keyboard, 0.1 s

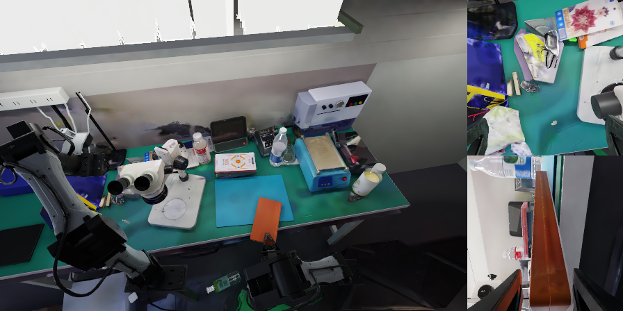R 115 849 252, -8 6 100, 5 100 -5, 44. L -471 546 389, -4 87 49, 100 2 4, 98. Camera 862, -2 78 62, 100 2 0

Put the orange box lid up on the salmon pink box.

R> r1 x27
